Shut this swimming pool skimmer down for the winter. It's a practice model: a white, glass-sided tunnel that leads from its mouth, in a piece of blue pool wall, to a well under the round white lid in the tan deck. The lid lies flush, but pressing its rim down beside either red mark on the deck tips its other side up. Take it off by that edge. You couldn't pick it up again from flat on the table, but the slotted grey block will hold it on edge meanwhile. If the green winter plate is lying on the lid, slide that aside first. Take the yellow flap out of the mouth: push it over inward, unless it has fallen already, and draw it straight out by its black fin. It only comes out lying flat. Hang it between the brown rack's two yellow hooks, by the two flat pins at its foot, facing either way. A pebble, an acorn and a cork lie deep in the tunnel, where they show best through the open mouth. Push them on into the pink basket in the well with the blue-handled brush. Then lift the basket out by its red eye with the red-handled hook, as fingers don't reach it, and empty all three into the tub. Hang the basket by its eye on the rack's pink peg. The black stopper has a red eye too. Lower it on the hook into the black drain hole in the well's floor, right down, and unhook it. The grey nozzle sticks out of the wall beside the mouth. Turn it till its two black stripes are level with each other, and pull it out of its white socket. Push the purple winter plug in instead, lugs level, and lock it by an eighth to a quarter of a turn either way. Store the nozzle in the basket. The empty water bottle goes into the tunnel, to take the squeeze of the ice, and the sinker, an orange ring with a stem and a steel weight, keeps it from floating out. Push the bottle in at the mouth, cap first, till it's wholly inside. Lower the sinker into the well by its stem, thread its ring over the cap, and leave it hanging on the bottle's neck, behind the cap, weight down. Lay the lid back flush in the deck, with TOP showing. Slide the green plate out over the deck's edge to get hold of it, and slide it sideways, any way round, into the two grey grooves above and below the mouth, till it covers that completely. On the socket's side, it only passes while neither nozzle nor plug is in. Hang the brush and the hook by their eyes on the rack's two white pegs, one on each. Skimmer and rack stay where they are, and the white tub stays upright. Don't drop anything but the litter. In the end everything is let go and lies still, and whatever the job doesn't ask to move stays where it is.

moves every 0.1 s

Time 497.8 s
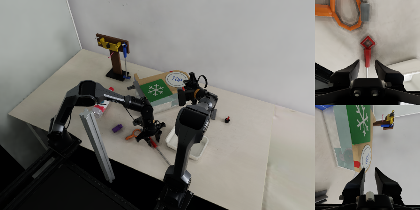C548 R534693458465536587486407533024 L494743402514597478582502557041

L499512498
L498508499
L498505500
L498503500500500500460
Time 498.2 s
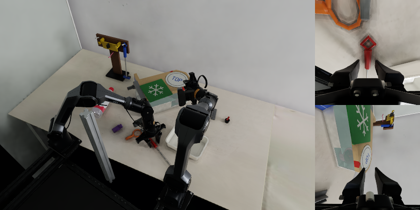C548 R534693458465536587486407533024 L495745401514597478582502557034

L498503501500500501460
L498503501500501501473
L498503501500501500484
L499503501501501500484
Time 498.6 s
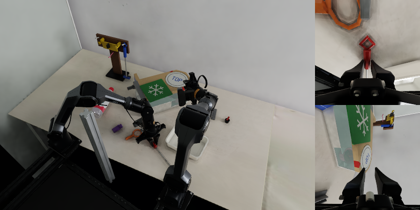C548 R534693458465536587486407533024 L495745401514597478582502557017

L499503501501501500484
L498503501
L498503501
L498503501
L498503501
L498503501
L498503501
L498503501
L499502500
L498503501
L498503501
L498503501
L498502501
L498502501
L498487501
L498471501
L500452507507503498490
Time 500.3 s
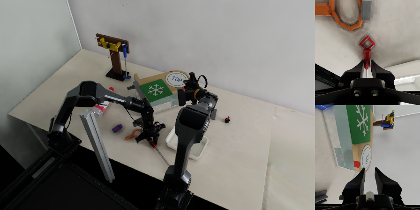C548 R534693458465536587486407533024 L494743401512597478583502556017

L503434513513505495490
L507431520518507492490
L508436524520508492490
L508443527521508493490
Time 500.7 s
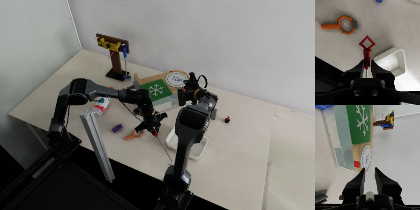C548 R534693458465536587486407533024 L496724407517598495587487547017

L507447529522508493490
L508449530523508493490
L508450531523508492490
L509450533523508492490
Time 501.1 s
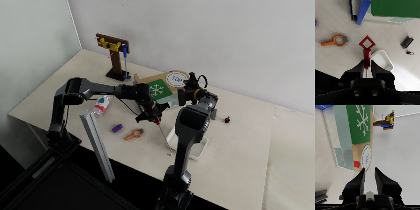C548 R534693458465536587486407533024 L499711416524596517590472533017

L510450534523508492490
L511450536523508492490
L511450537523509492490
L511449538524508493490
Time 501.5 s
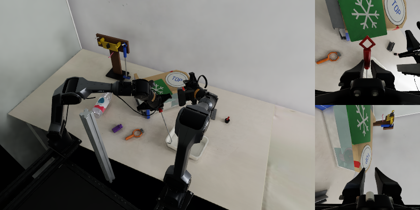C548 R534693458465536587486407533024 L503700427531588536591462515017

L512448539524508492490
L513446540524508492490
L514446541524508492490
L513445542525508492490
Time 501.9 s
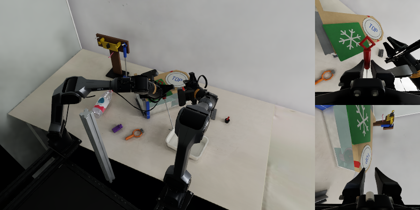C548 R534693458465536587486407533024 L507688439540575553590456495017

L513446541525508493490
L513446541525508493490
L513446541525508494490
L512447541525508495490
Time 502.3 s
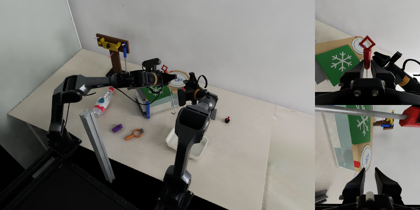C548 R534693458465536587486407533024 L512675451549558565586456474017

L511449541525508496490
L510453542525508497490
L509456542526508498490
L507460543526508500490
